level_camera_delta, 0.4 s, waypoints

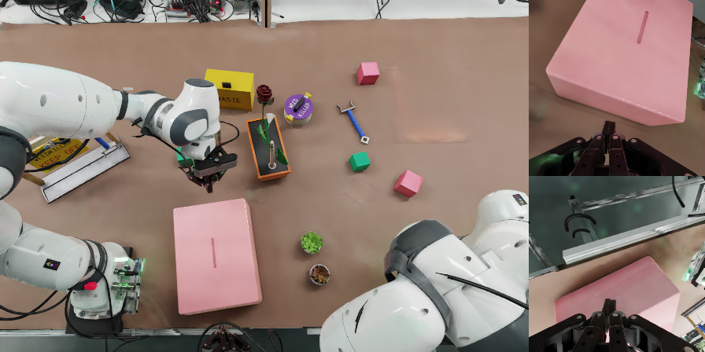R -118 939 -101, -25 79 56, -93 -35 8, 0. L -179 938 298, -5 87 -49, -87 -28 -41, 0. Camera 1045, 0 94 34, 100 0 0

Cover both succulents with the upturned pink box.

R500509515500500500499 L502509485500500500500
